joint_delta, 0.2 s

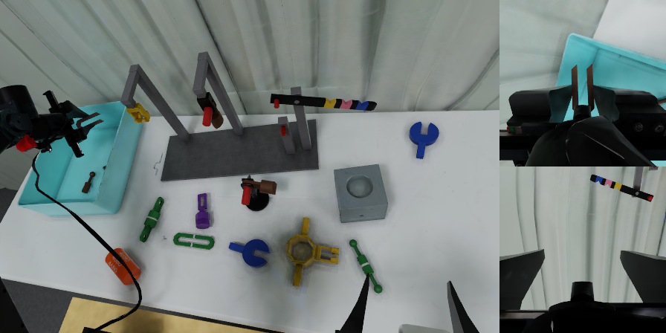R joints 1 1 3 -2 1 0, 249 -247 264, 100 3 -6, -3 100 0, 85. L joints 26 138 116 -27 16 -93, 572 505 144, 66 5 -75, -67 -40 -62, 28. Camera 165 -189 705, 45 32 -84, 20 -95 -26

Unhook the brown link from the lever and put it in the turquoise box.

L510586612441528471472
